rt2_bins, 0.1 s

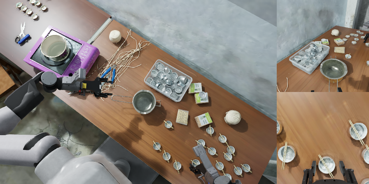R 338 -254 24, 11 23 -97, 91 -42 0, 54. L 298 309 177, 64 -63 -44, -71 -71 -1, 55. Camera 202 28 1034, 20 19 -96, 68 -73 0

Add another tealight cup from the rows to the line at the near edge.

0 128 128 127 128 129 128 148 128 128 128 128 128 128 50
